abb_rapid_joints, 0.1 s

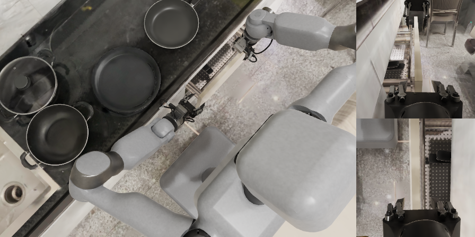R joints -132 2 73 103 -2 -11 -60, 318 -478 269, 4 0 -100, 100 0 4, 58. L joints 155 77 -75 -100 -76 -8 -4, 313 -203 265, -1 -80 -60, -100 1 0, 57. Camera 171 96 1491, 12 -13 -98, -74 -67 0
T_ROB_R: MoveAbsJ [-131.6,1.8,73.4,103.1,-1.9,-11.0,-60.3], vmax, fine, tool0;
T_ROB_R: g_MoveTo 58.1;
T_ROB_L: MoveAbsJ [155.0,76.8,-75.1,-100.2,-76.3,-7.6,-3.7], vmax, fine, tool0;
T_ROB_L: g_MoveTo 56.8;

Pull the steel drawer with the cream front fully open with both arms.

T_ROB_R: MoveAbsJ [-132.1,1.4,72.8,102.6,-1.7,-11.0,-59.4], vmax, fine, tool0;
T_ROB_R: g_MoveTo 57.8;
T_ROB_L: MoveAbsJ [155.5,77.5,-75.3,-99.5,-76.5,-7.5,-3.9], vmax, fine, tool0;
T_ROB_L: g_MoveTo 56.2;
